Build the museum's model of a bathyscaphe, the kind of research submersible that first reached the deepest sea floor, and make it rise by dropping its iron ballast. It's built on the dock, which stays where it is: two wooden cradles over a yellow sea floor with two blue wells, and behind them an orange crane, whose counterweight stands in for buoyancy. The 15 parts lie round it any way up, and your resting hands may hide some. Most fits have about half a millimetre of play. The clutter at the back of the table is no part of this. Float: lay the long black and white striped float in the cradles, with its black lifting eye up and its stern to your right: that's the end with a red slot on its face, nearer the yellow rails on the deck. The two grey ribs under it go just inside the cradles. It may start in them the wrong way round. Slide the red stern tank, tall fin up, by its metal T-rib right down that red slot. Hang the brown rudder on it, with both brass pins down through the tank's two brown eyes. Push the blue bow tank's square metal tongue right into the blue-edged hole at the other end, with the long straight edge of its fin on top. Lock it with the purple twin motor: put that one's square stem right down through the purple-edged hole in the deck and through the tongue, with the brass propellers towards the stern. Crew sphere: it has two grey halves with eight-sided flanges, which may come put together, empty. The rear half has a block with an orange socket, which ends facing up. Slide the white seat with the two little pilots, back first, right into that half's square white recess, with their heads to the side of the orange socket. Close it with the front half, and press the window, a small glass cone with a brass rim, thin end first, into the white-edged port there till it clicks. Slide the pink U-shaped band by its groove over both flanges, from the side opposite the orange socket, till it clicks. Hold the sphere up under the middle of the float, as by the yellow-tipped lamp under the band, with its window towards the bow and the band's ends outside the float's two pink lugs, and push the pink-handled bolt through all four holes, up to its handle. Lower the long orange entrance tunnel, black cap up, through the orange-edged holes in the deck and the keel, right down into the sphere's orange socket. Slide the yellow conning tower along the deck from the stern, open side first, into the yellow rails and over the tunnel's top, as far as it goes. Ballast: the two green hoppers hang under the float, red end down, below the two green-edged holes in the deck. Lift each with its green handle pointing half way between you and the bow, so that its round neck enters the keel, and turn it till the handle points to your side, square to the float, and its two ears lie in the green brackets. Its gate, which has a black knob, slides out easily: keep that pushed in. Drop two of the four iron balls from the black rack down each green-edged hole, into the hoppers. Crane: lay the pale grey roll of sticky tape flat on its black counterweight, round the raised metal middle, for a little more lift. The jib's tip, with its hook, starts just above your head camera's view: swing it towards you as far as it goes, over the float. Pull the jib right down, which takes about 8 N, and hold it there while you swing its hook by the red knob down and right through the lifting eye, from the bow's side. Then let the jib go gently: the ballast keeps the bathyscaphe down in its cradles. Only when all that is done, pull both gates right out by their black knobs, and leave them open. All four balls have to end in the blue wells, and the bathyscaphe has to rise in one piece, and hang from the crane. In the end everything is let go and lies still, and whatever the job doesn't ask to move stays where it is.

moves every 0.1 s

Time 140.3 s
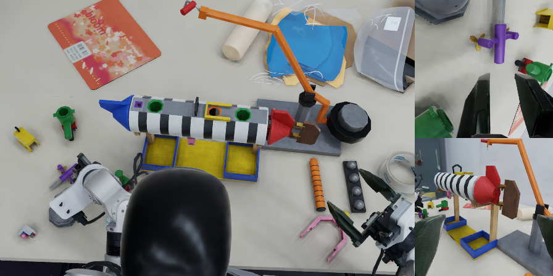C560 R561680327433479571572500569081e576671258 L437714351452571552447430548021e467706289

hold
hold
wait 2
L497504504
L493509508501501500500
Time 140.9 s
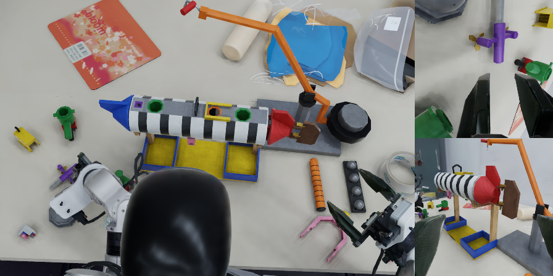C560 R561680327433479571572500569081e576671258 L437715352452570552448429548021e466706289

L491514511
L490513510502500499500
L493510507
L494507506
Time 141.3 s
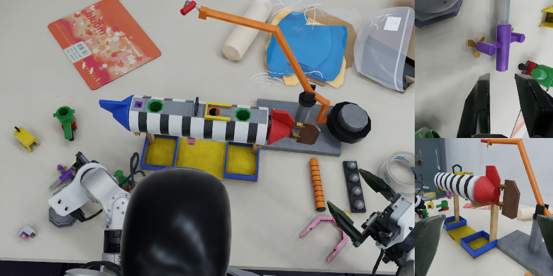C560 R561680327433479571572500569081e576671258 L434719355453570553448429548021e465706290

L493506506
L493506506
L495504504
L495504504
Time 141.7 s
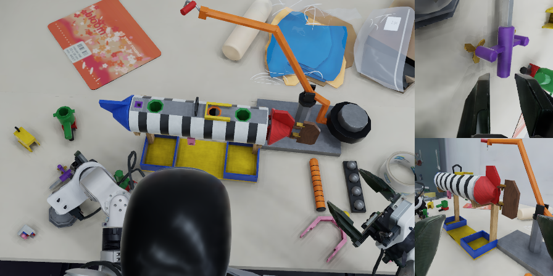C560 R561680327433479571572500569081e576671258 L433721356453570553448429547021e465706291

L495504504
L494505505
L495504505
L496502503
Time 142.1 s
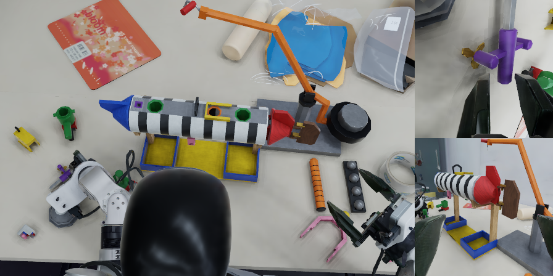C560 R561680327433479571572500569081e576671258 L432723358453570553448429547021e464705291

L497501502
L497499501
L497499501
L498499501
L498499501
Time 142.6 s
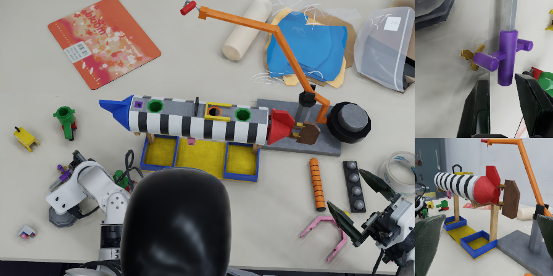C560 R561680327433479571572500569081e576671258 L431723358453570553448429547021e464705291

hold
hold
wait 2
L500500500500500500494
L500500500500501500494
